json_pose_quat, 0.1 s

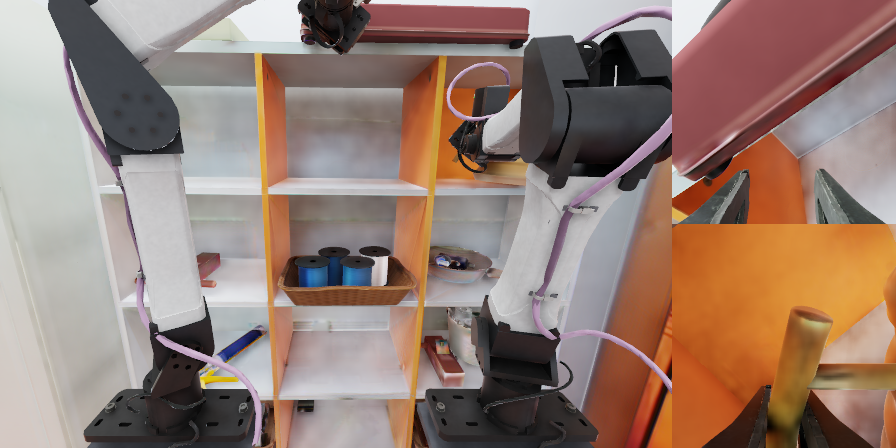R 428 -331 711, 96 -29 6, -19 -77 -60, 13. L 290 15 890, 100 1 -6, -3 -80 -61, 33. Camera -299 13 676, 97 -1 -24, -1 -100 1
{"right": {"position": [0.428, -0.331, 0.711], "rotation": [0.129, -0.610, 0.310, -0.717], "gripper": 0.013}, "left": {"position": [0.290, 0.015, 0.890], "rotation": [0.222, -0.691, 0.230, -0.648], "gripper": 0.033}}

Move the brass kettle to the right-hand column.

{"right": {"position": [0.462, -0.332, 0.726], "rotation": [0.174, -0.587, 0.268, -0.744], "gripper": 0.000}, "left": {"rotation": [0.221, -0.691, 0.229, -0.649], "gripper": 0.034}}
